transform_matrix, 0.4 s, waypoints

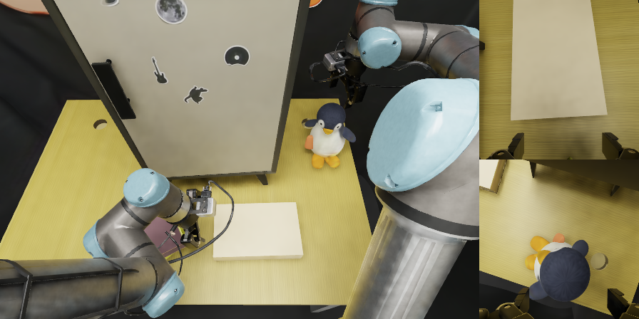R 710 -298 268, 0 0 -100, 95 33 0, 88. L 349 110 125, 9 -24 -97, -99 2 -10, 88. Camera 79 -6 902, 53 2 -85, 1 -100 -1
right matrix: -0.327 0.945 0.000 0.710 0.945 0.327 0.000 -0.298 0.000 0.000 -1.000 0.268; gripper: 0.088
left matrix: -0.045 -0.995 0.094 0.349 -0.970 0.021 -0.243 0.110 0.240 -0.102 -0.965 0.125; gripper: 0.088

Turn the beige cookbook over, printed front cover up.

right matrix: -0.326 0.945 -0.001 0.709 0.945 0.326 0.000 -0.298 0.000 0.000 -1.000 0.268
left matrix: 0.150 -0.988 0.036 0.317 -0.954 -0.155 -0.255 0.107 0.258 0.004 -0.966 0.084
